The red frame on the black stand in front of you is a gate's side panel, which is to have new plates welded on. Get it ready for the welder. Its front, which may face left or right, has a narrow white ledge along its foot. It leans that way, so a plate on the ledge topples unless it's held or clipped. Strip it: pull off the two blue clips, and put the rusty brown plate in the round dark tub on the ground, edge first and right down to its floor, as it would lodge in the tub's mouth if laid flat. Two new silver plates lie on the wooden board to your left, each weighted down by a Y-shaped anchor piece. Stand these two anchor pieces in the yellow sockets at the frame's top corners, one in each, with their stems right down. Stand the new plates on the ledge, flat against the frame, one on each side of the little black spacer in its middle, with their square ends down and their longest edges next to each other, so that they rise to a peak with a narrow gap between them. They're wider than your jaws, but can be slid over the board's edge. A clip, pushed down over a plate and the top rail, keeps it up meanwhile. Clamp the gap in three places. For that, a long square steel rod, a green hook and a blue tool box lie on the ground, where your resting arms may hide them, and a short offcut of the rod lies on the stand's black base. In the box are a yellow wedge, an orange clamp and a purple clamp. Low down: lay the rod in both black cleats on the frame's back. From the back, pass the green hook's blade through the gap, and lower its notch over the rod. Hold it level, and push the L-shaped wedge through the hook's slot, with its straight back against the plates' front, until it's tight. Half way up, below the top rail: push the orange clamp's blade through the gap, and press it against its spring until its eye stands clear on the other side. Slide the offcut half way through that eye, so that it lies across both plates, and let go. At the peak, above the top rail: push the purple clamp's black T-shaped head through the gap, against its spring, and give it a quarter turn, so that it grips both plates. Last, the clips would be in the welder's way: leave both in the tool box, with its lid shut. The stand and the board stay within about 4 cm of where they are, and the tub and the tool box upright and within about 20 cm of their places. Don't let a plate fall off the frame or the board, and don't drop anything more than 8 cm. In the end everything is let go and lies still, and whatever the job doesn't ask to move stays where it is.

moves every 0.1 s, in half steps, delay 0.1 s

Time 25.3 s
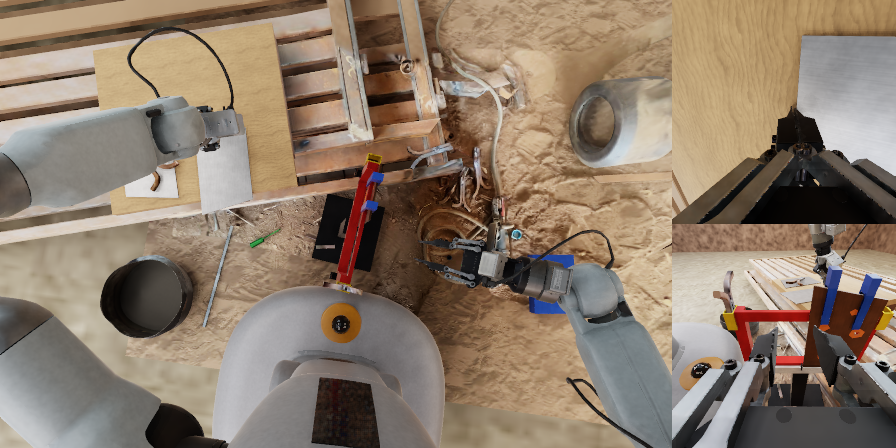C585 R536693257405521524525500597032e627647155 L430730329496595532513532406000e393589261

L501442496
L502456502
L502488498e503484495
L498502492e504492501
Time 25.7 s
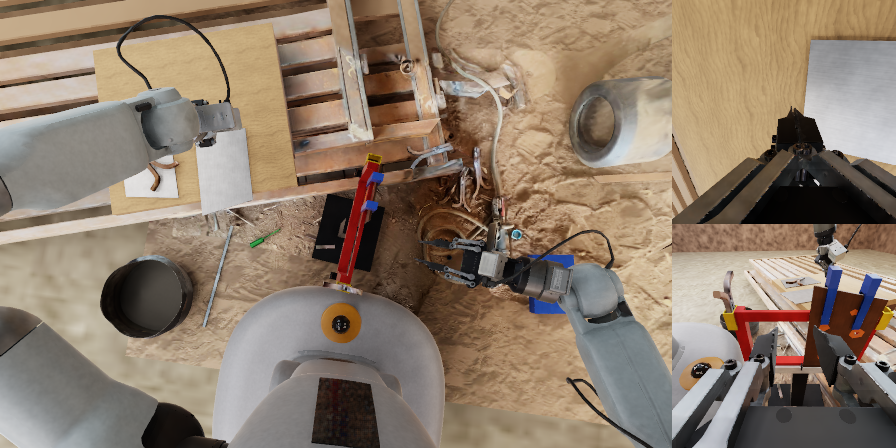C585 R536693257405521524525500597032e627647155 L430723329496595531513531406000e392585259

hold
hold
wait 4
L502498471514500499514
L506496441526502498507
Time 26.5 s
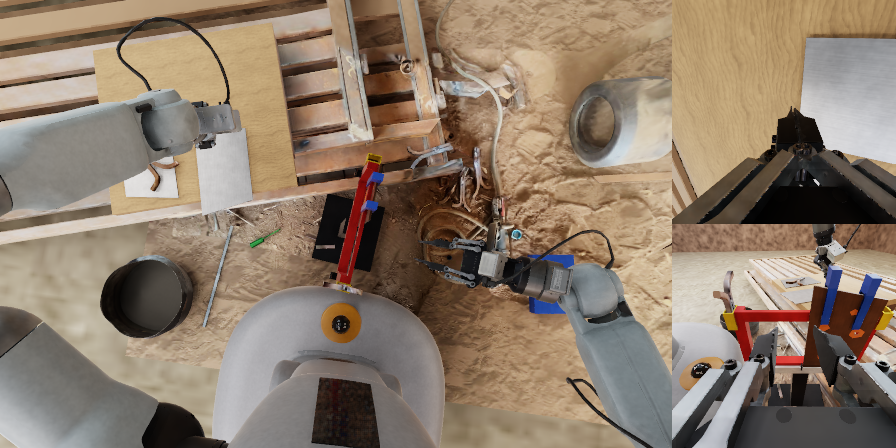C585 R536693257405521524525500597032e627647155 L430722329495593537513538408001e390585257

L511506426516502497500
L516502429518504496500e480496476
L511494434526502498500e481498477
L509504428516502501500
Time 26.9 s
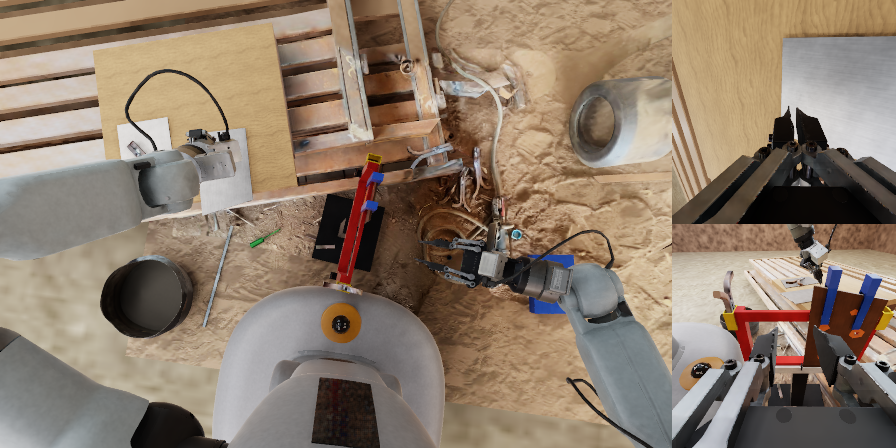C585 R536693257405521524525500597032e627647155 L431721316497584553512553416005e382588249

L510502430518502498505
L507498429524502499505
L507508427516502499500e499516506
L512504430518502498506e511516522
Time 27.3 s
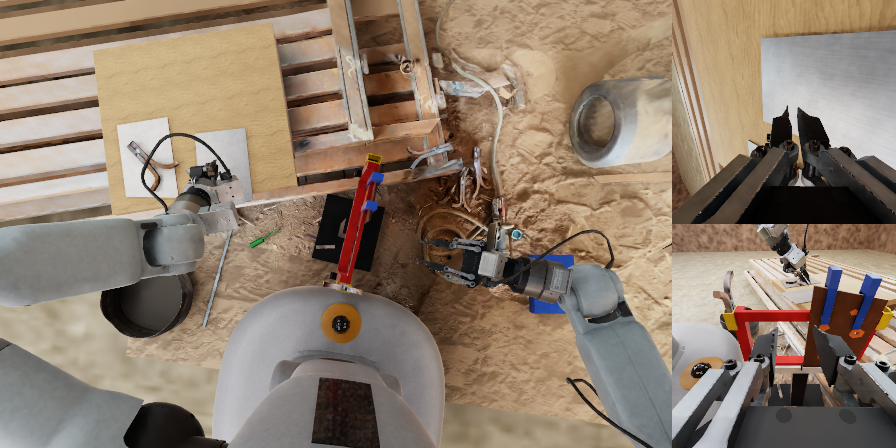C585 R536693257405521524525500597032e627647155 L432720304499575566512566425008e377594246

L508498431524502499505
L505510427514502499500
L504506434518502498505e505558522
L504498432526502498500e505584522
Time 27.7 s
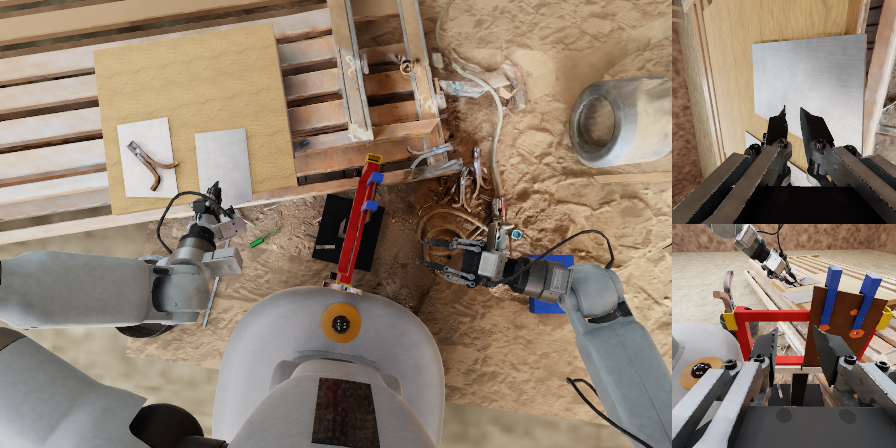C585 R536693257405521524525500597032e627647155 L434718293500561579511579440013e377603248

L501510436515502501500
L499512447518504500505
L500504451531506500500
L486524444529506502506e429612368
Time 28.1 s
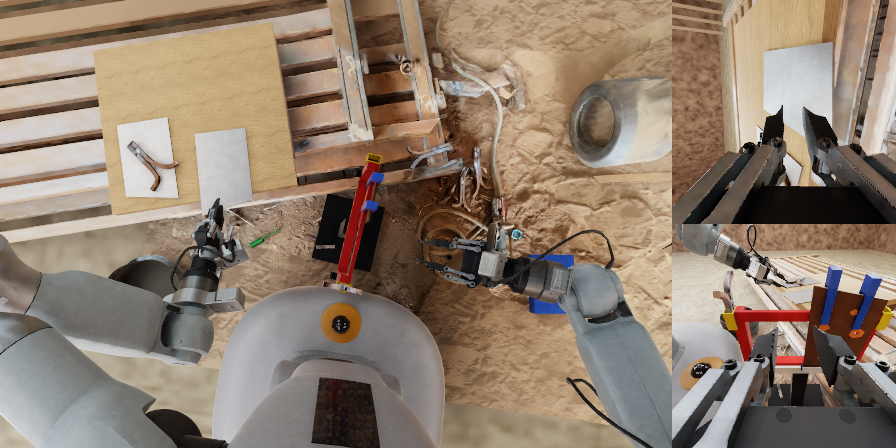C585 R536693257405521524525500597032e627647155 L436718281505546589509588454019e374620244

L470522457531504504500
L466526473532508505506
L461532482532510505500
R485492524 L461532492526510507506
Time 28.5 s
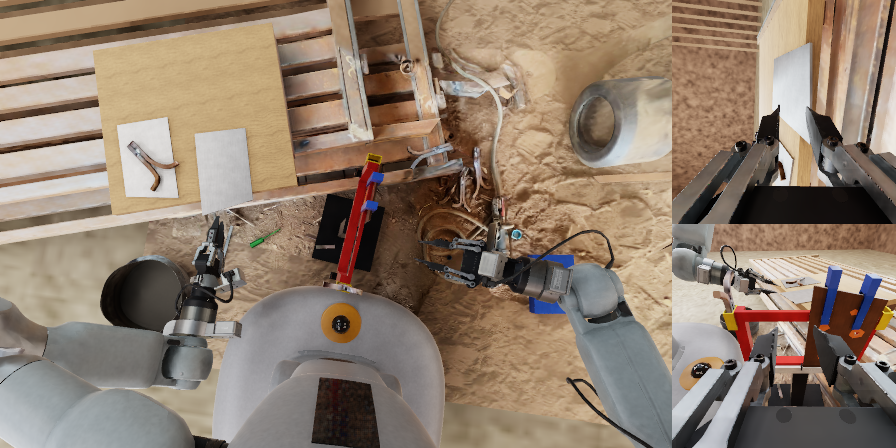C585 R536693257405521524525500597032e626649157 L433722274512523597507597476025e366637223

R467482546 L467528499520508508500
R461476555 L476522503520508506500
R471482537 L482516500513504503500
R478486529 L482516500511504504500
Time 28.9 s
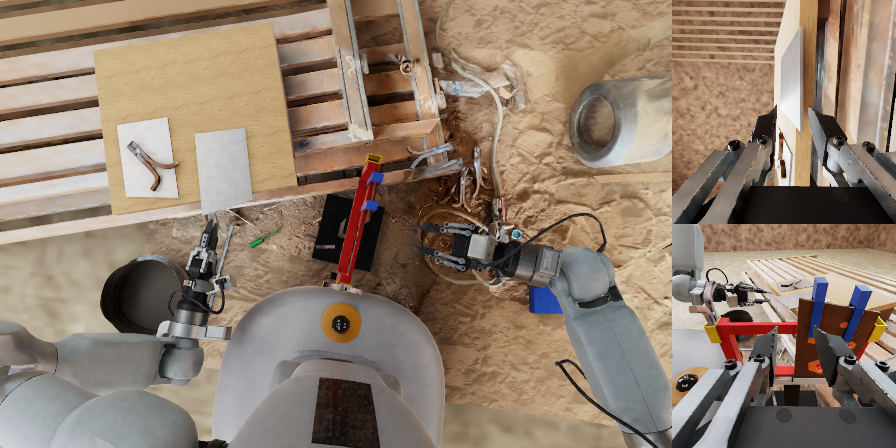C585 R530690265405521524525501597032e624655162 L428726274516511598503599488029e365643214

R480490529 L488512501511506502500
R482488528 L484514499509504502500
R485492524 L488510501509502502500
R488494521 L490508500507502503500
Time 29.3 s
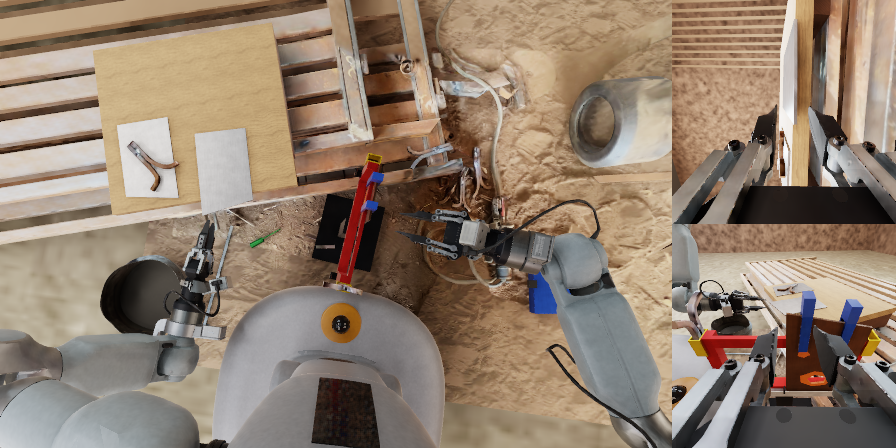C585 R526688271405521524525501597032e623660166 L427728274520504598502600495029e366646210

R491496516 L492506500505502503500
R492496512 L492506500504502501500
R492496510 L494506499e500510473
R492496512 L494504499504500501500e500508471
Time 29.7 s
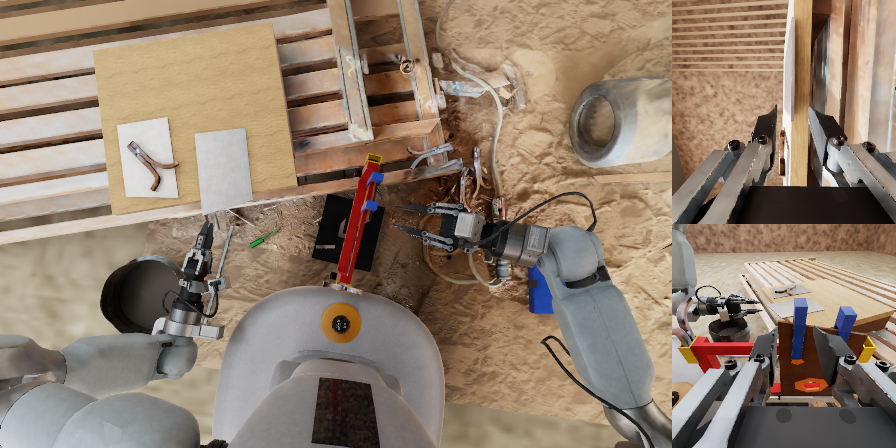C585 R524687273405521524525501597032e622662169 L426729274522502598502600498029e366648207

R492498512 L492506500
R494498509 L494506499502500502500
R497500507 L496502499
R500500502 Le499502486
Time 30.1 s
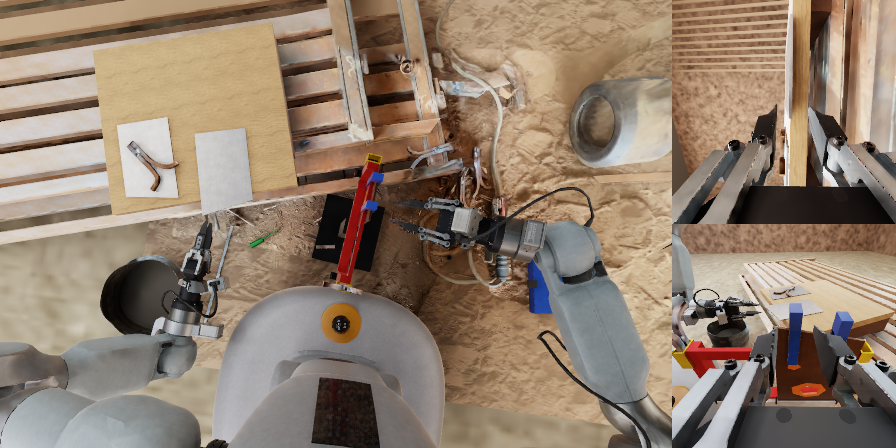C585 R523686275405520524525500597032e621664171 L425730274522500598501600500029e366649204

Le499502486
L496502501
hold
hold
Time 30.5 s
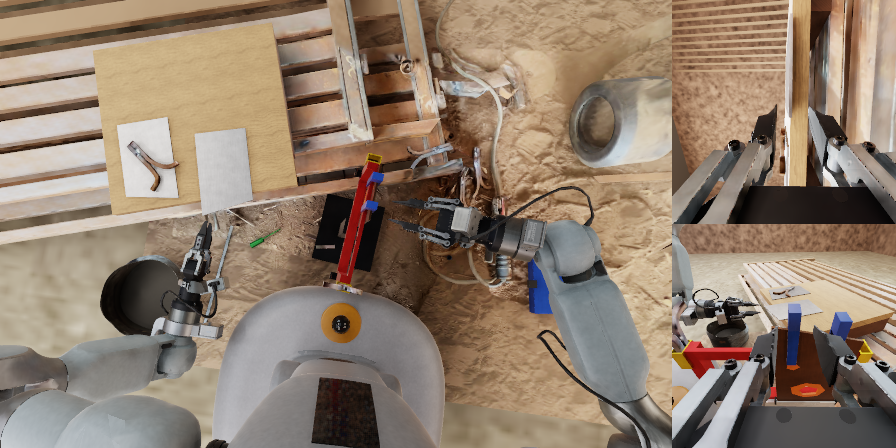C585 R523686275405520524525500597032e621664171 L425729274522500598501600500029e366649203

hold
hold
hold
hold
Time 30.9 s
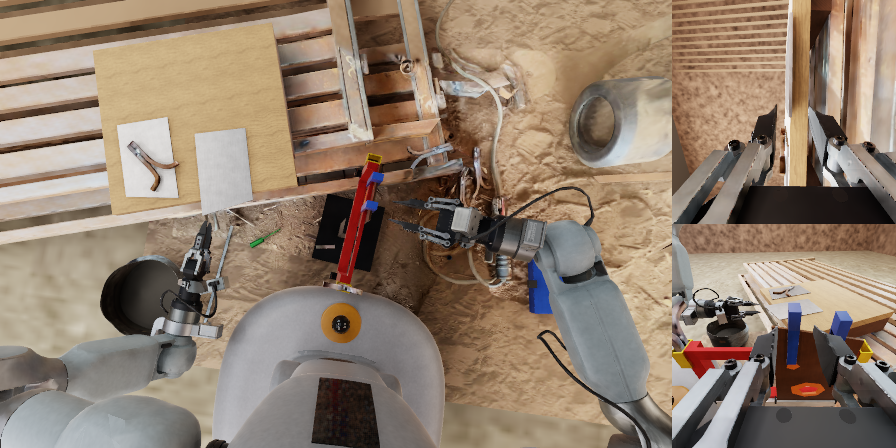C585 R523686275405521524525501597032e621664171 L425729274522500598501600500029e366649203

hold
R477506507 L506500527
R455510512 L512498555
R449506509 L513492559
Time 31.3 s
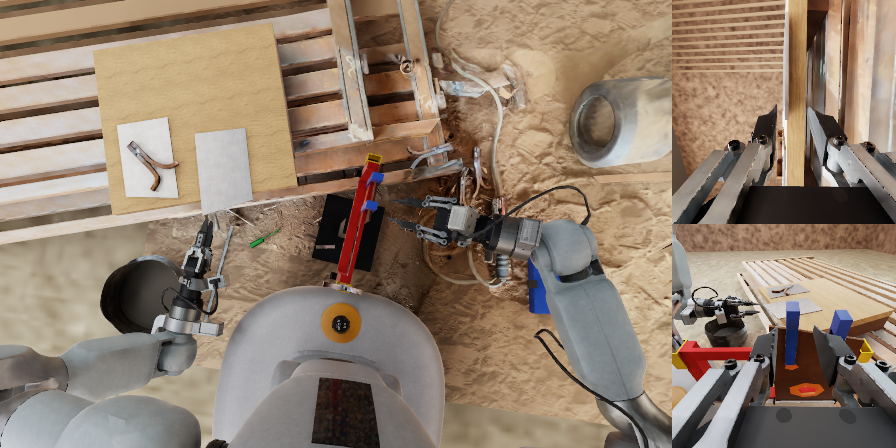C585 R519688276405521525525501597032e619666172 L426730279522501598500600499029e366650203

R459504507 L510494545e501508487
R473502506 L508498529e502508479
R480500504 L500498518
R490500502 L500498508
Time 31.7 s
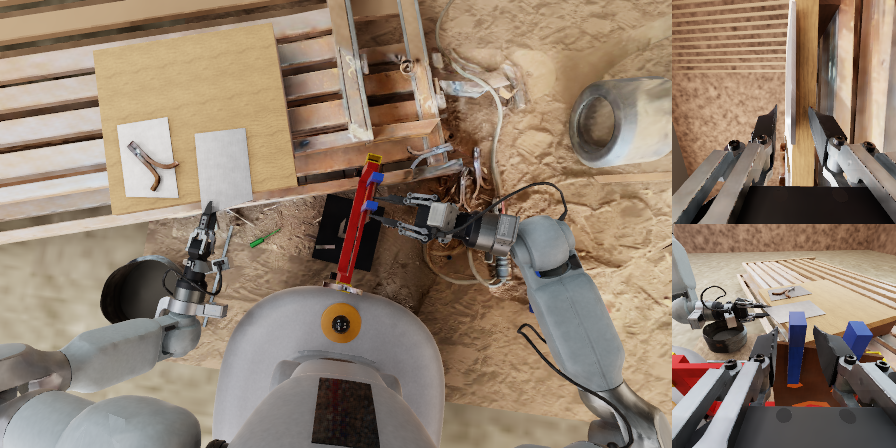C585 R513689278405521524525501597032e617670175 L427729286522500598501600500029e367651202

R496500499 L500498502
R498500500500498502468 L500498502500500502471
R498500500500498502468 L500498502500500502471
R498500502500500500479 L500498502502500500481
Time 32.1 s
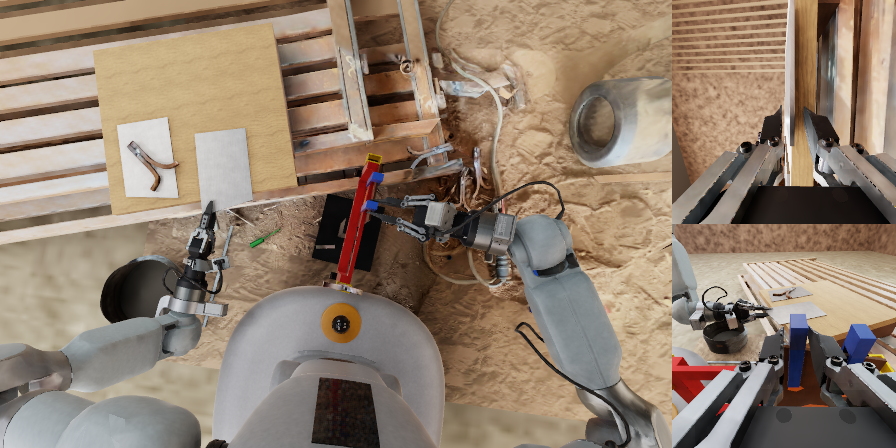C585 R513689278405520524524501597014e616670175 L427729286522500598500600500004e367651202

R498500500500500500487
R500500498500500500487
R500500498502500500487
R500470498 L500478500
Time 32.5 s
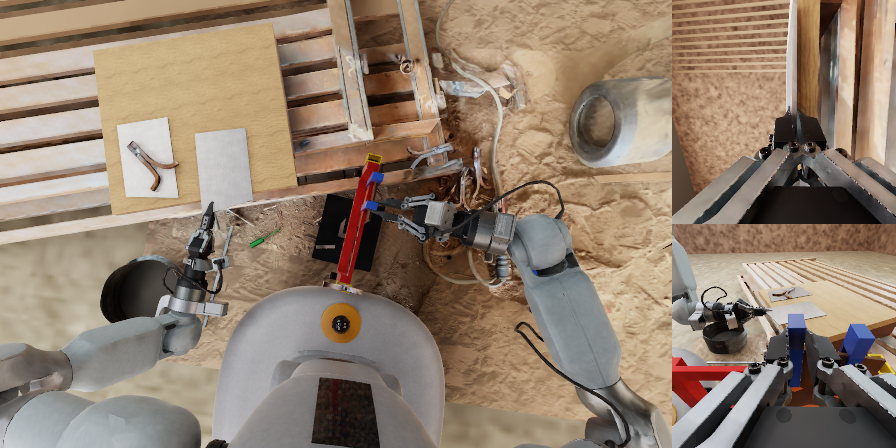C585 R513689278405520524525500597014e617670175 L427729286522499598501600500004e366650202

R502442500 L500454500
R504424501 L502438500
R504426501 L504436501e483456487
R502444502 L504460501e490476482
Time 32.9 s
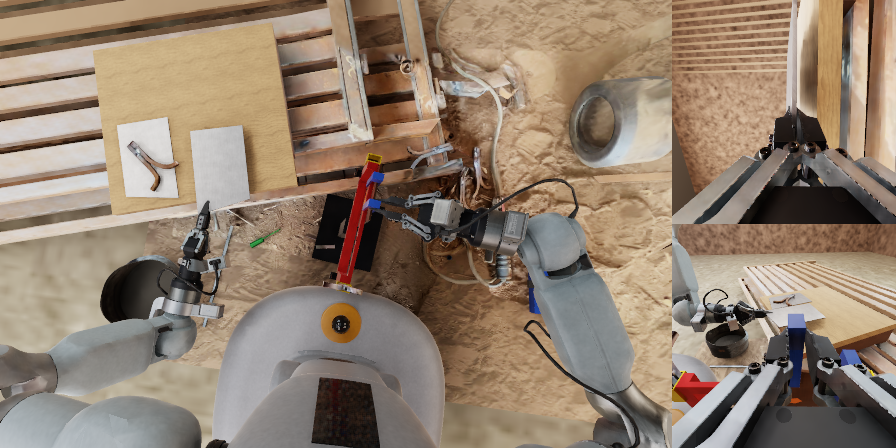C585 R513677277405521524524501597014e618668176 L427721286522501598500600499004e364644202

R502462502 L504480501
R502474500 L502492502
R502480502 L503492503
R500482502 L503492503
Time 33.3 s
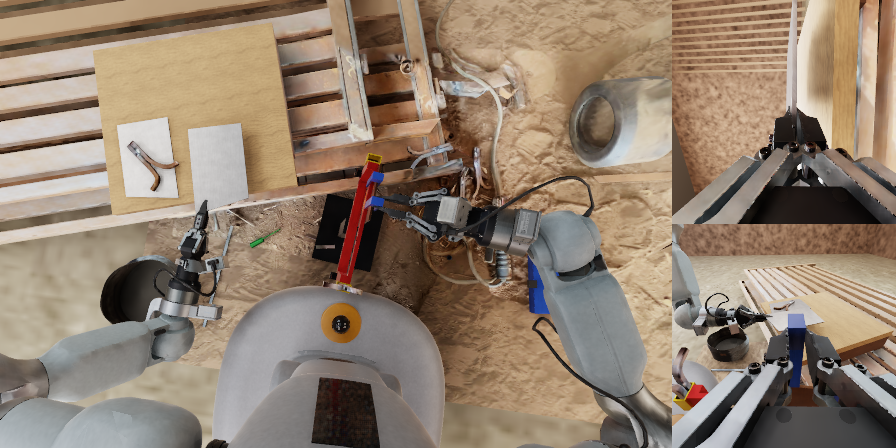C585 R513671277405520524524500597014e620666177 L427719286522501598500600499004e363642201

R500484502 L502492502
R502484502 L502492502e499500484
R502484502 L502494502e500502482
R500486500
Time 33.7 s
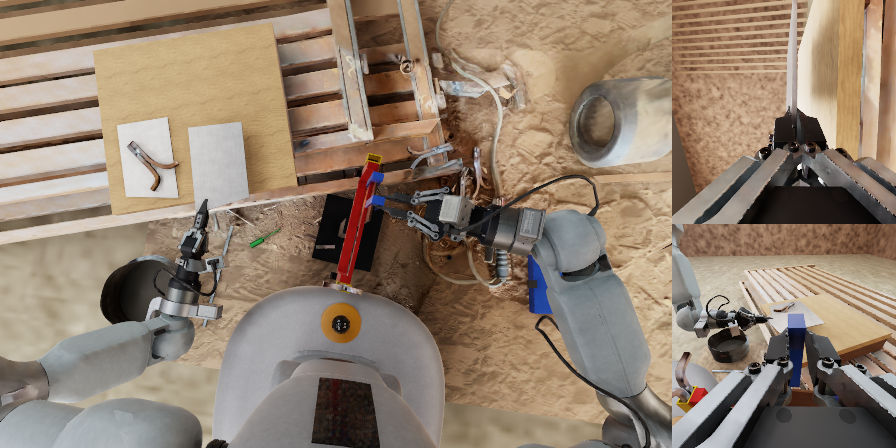C585 R514669277405521524524500597014e620666177 L427718286522500598500600500004e363642199

R500490500
R500494502
R502496502
hold
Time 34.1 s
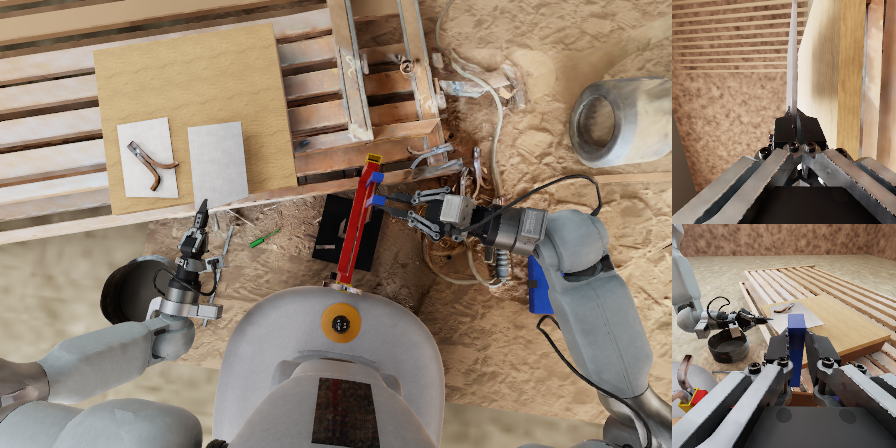C585 R513668277405521524524500597014e620665177 L427718286522499598501600501004e363643199

hold
hold
hold
hold
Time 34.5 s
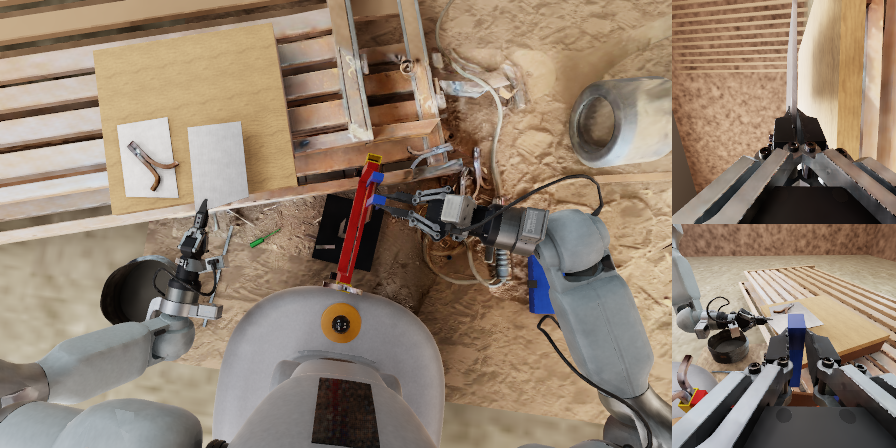C585 R514667277405520524525500597014e621664175 L427718286522499598501600500004e362640200

hold
R526502486 L506486509491506508497
R551502471 L514470517485514515497
R555506470 L514458519489514515497
R537502455496498493490 L518458519489514515497
R524498438493496487490 L521458520485516517497
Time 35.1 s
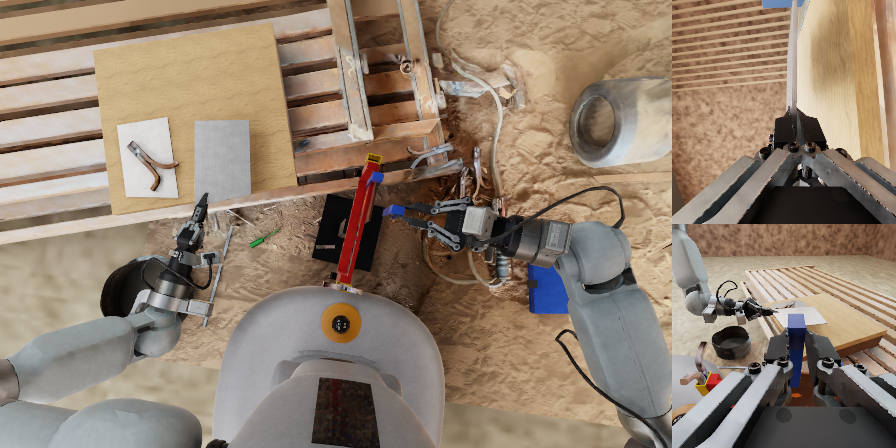C585 R523668271405522524524501597014e625656168 L430713289530513594489599490004e360626204

R514494442495494487490 L517458521489514515497
R513516446497496484490 L519456521489514515497
R517538445496498482490 L519454523483518518497
R510530461495498487490 L517458521490512512497
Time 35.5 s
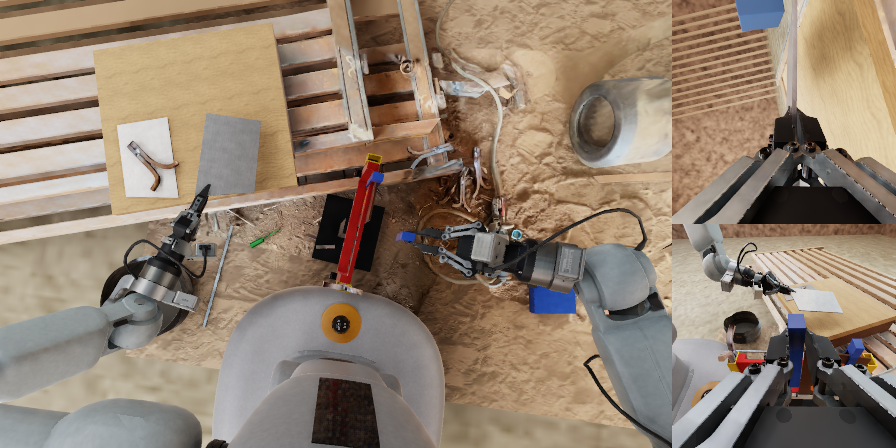C585 R527671259408533520522501598014e629645160 L433706293538529588475595480004e360608209

R511538473496500489490 L518462517492510512497
R517556476497502486490 L517468511487514515497
R517560476497502486490 L518456519491516514497
R515558476497502486490 L521458514489514515497
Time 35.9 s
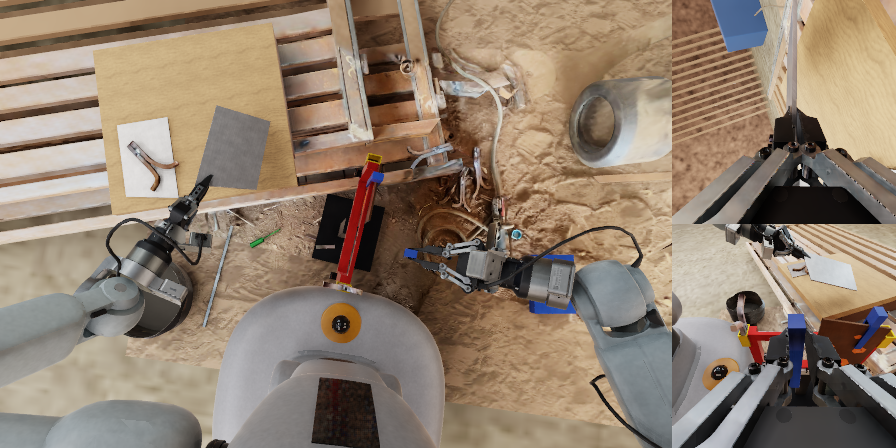C585 R530680254412542520523501597014e629640155 L437699296543539581464590476004e363591211

R517562474497502486490 L524458509487514517497e533410511
R515558476497500486490 L526456509489514515497e535418511
R515558476497500486490 L529462500486516513497
R517562474497502486490 L528460498487516515497
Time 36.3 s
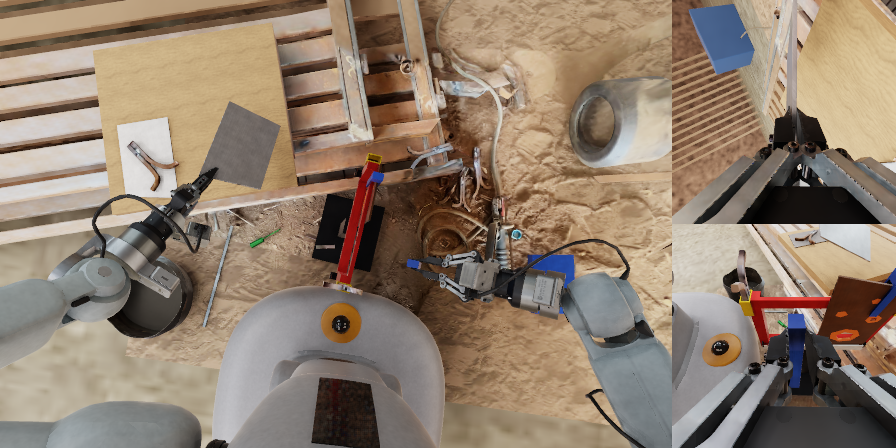C585 R533693249417552520523501597014e628639151 L442692296546553571451582471004e369575212

R517558474497502488490 L529458500491514514497
R507530486499500494490 L538454494487516517497
R502506498 L542450487484518520497
L534456495490514512497
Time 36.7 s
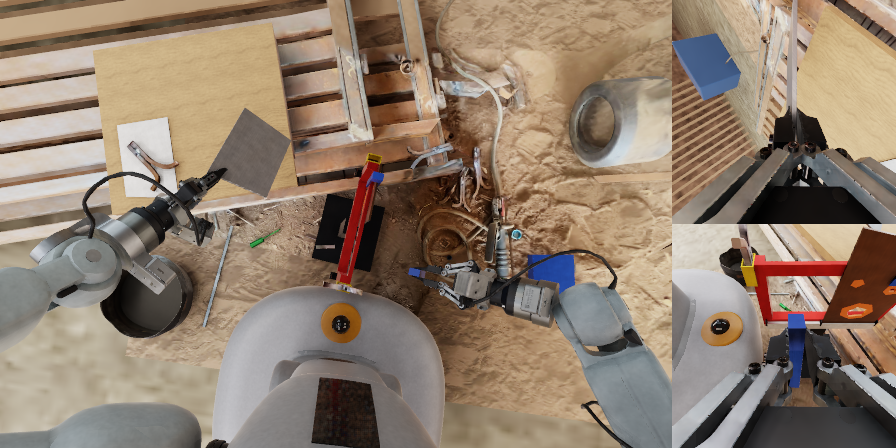C585 R535700246420557520524501597014e628638149 L449683294547566559438572469004e377562210

L534462489490514512497
L539460481487516515497
L540456487490514512497
L537462484490514512497
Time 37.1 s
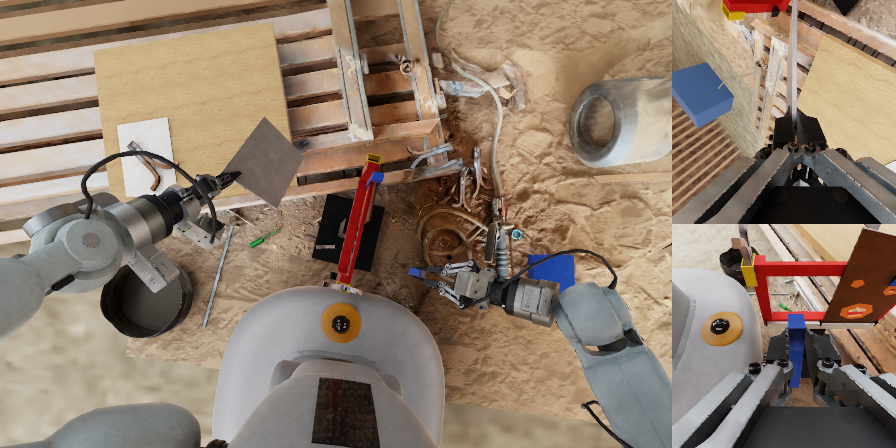C585 R535700246420557520524500597014e628638149 L457676290546575547429563470004e385551207

L544460476489516515497
L546456476489514515497
L546458474488514513497
L546458474488516513497
